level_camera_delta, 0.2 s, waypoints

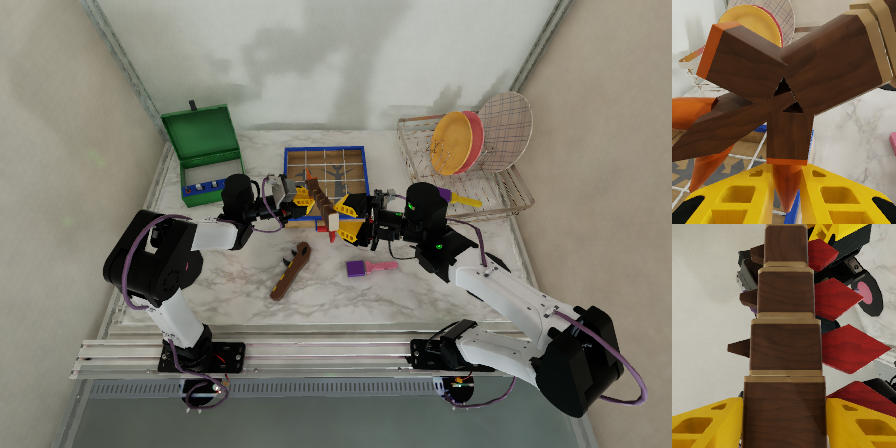R 18 579 358, -94 18 28, 4 90 -44, 41. L -55 682 474, 95 9 31, 30 9 -95, 12. Camera 854, 2 86 51, 100 -2 0

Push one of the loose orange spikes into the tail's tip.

R505529493494501497459 L503468497510502497488
